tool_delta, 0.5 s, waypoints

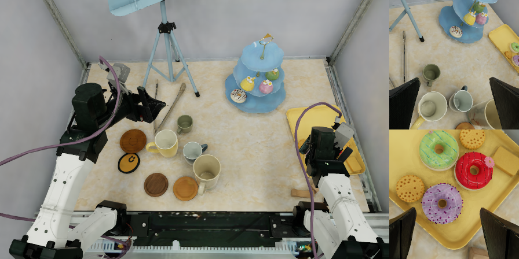R 413 863 383, 56 61 55, 72 -4 -69, 79. L -148 625 452, 63 25 74, 77 -37 -53, 89. Camera 950, -3 87 49, 100 4 0

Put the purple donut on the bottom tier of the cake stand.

R497489508506502501501 L500500500
